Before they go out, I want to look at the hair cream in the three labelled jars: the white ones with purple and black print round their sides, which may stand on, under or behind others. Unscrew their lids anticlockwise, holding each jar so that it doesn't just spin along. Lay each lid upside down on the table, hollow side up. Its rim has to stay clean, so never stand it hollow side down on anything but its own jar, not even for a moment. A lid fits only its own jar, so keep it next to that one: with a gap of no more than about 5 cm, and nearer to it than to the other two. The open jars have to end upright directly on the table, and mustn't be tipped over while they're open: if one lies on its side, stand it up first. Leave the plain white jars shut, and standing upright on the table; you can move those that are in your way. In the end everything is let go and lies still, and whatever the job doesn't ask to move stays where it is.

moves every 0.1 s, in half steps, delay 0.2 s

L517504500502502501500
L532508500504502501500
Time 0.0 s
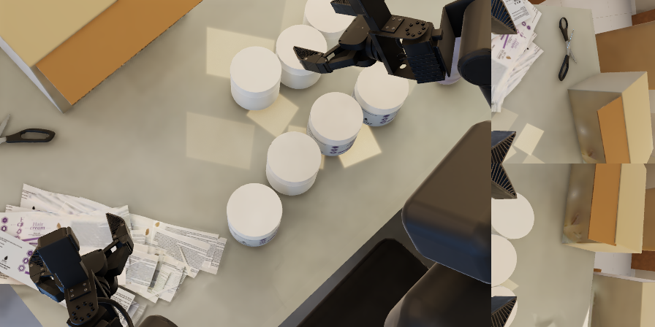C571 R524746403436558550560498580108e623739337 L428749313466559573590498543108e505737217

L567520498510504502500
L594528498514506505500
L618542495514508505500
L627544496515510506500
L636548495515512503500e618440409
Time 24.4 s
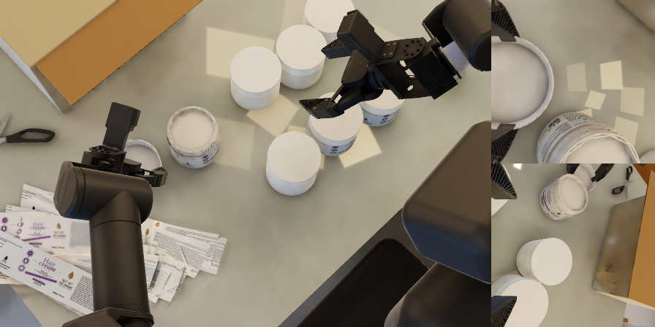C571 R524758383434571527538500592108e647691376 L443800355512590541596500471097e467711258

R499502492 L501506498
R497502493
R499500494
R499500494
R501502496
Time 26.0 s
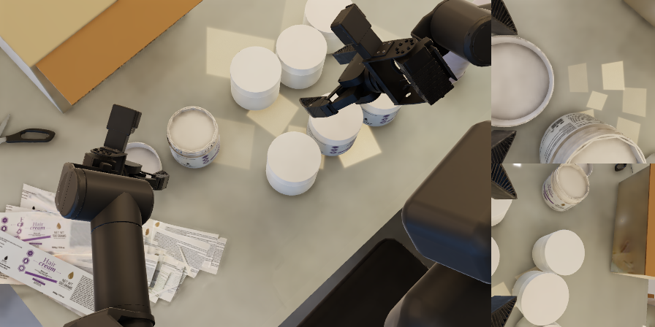C571 R530753380452582532567510573108e642696377 L444796353512591540596500470107e466710253

R547496467471548489500 L521412478512496496500
R542512471472548488500 L541418456518492495500
R532524476472548488500 L558420445523488494500
R517544483471550489500 L567426432525488493500
R507562490470550487500 L570426432526488494500
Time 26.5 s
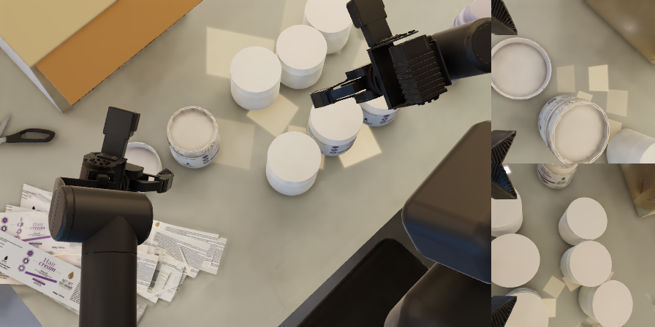C571 R540756374476594526594515531108e636700377 L453775344511583554598501478107e465709233

R503566500472550485500e443486529 L564434433523488494500e544514382
R498562506473550486500 L559440437522490493500e547506391
R497558505478548487500 L542458454515492496500
R497558500476546488500e457516502 L523476470508494499500
R498542499482530490500 L514488488
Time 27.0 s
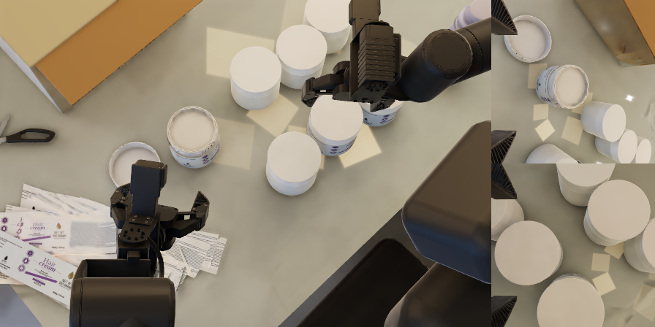C571 R542771373495599509599507487108e628703379 L466761330509572569599501487107e471710210

R498524506490520493500 L503496495
R498510503494510498500
R498502503e497490508
Re497488508
R501498506
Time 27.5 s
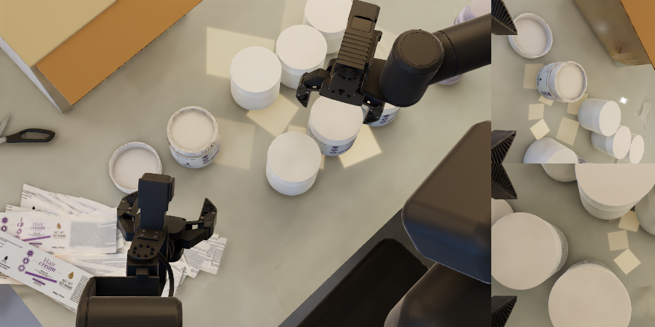C571 R541777372500600499595500470108e622705380 L468759329509571570599500488107e473710205

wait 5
R499502502
R500508500
R500518500
R501528498e490486510
R502534497e488484511
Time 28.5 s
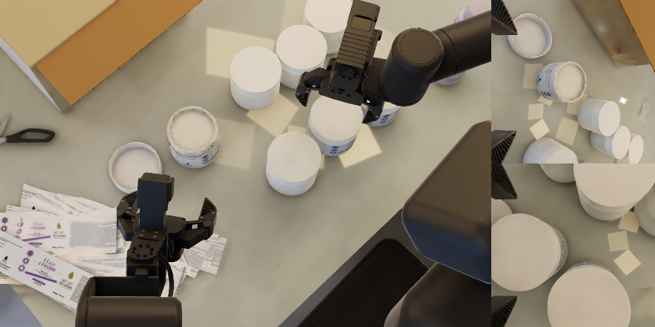C571 R541778373499600500595500470108e622704380 L468759329509571570599500488107e473710205

R504530505
R502528504
R501526498
R501520496e491492506
R502514497e489486509
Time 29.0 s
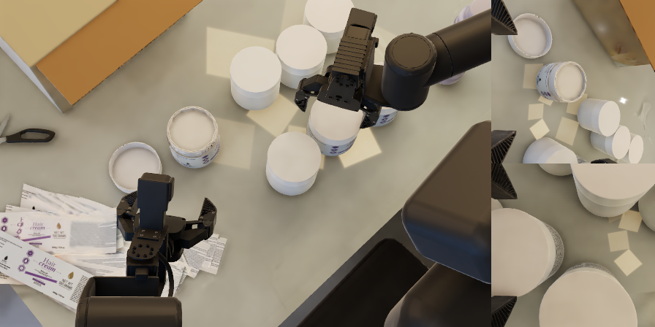C571 R541786372500600499595500470108e620702381 L468759329509571570599500488107e473710205

R499504504
R502502504
hold
hold
hold
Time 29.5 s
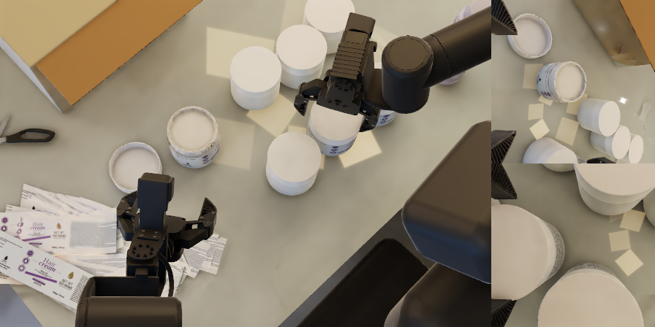C571 R541787372500600499596500470108e619701382 L468759329509571570599500488107e473710205

hold
R500500500501500498460
R499500502501500498460
R497500500502500501460
R501502498500500500460
R500502497500500500460
R500502497500500500460
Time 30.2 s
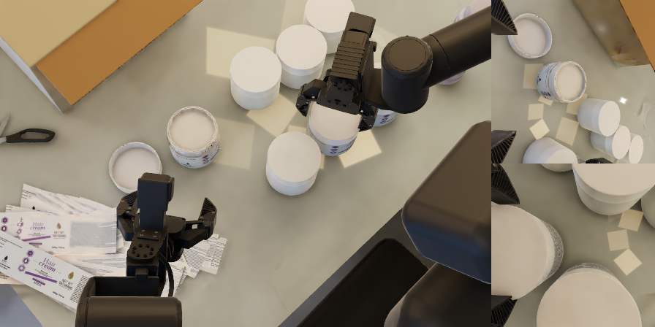C571 R541787373500600500595500470100e619701382 L468759329509571570599500488107e473710205

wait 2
R501494498 L514502500503502500500
R501488498 L530504502507504497500
R509478487 L565510504512508496500
R515468482 L594514505515510496500
R530472460e520476507 L620522504517514493500
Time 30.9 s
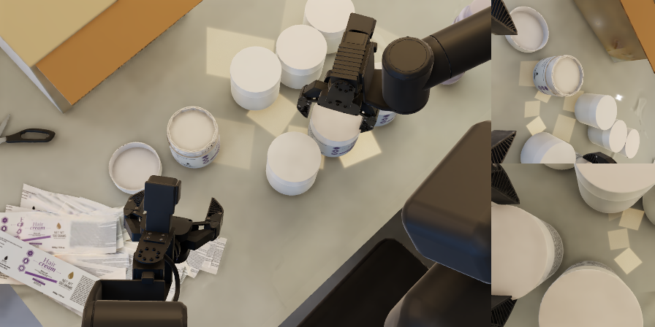C571 R543785370501600500595499470100e621700382 L476759330512565575599500484107e477711202

R545480446e525478506 L631522504520514489500
R558486431 L637524503520514489500
R561490428 L636522505520514489500
R559500427 L637522503520514489500
R554506433 L634522504519514491500
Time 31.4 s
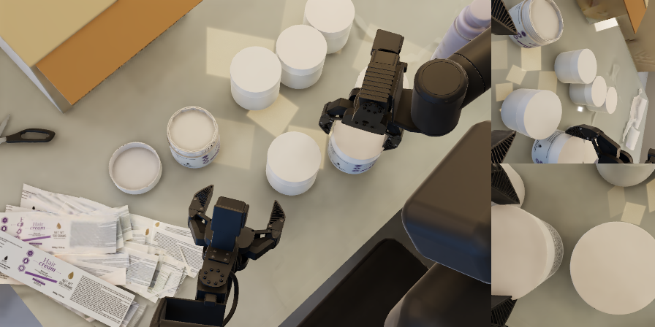C571 R554782358500600501595500469100e625698382 L505763332524550583596499473107e486716196

R537514455 L634524504519516491500e563542498
R525520468e500500500 L633522506520516489500e567544503
R509518487e492496504 L631524504518512488500
R498514496 L630524503519512491500
R493508503 L611540502516512492500
